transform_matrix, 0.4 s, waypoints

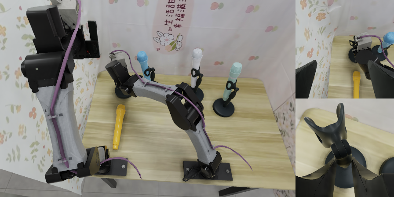R 421 190 125, 84 25 -48, 32 -95 6, 25. L 274 262 459, 93 3 -37, 3 -100 0, 86. Camera -181 41 857, 55 1 -84, 4 -100 2
right matrix: 0.439 0.316 0.841 0.421 0.204 -0.947 0.249 0.190 0.875 0.063 -0.480 0.125; gripper: 0.025
left matrix: 0.370 0.033 0.929 0.274 0.012 -0.999 0.030 0.262 0.929 0.000 -0.370 0.459; gripper: 0.086

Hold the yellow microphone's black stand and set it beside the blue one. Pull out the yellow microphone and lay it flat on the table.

right matrix: 0.391 0.301 0.870 0.427 0.140 -0.953 0.267 0.208 0.910 0.017 -0.415 0.132; gripper: 0.000
left matrix: 0.327 0.017 0.945 0.269 0.003 -1.000 0.016 0.257 0.945 -0.002 -0.327 0.472; gripper: 0.087
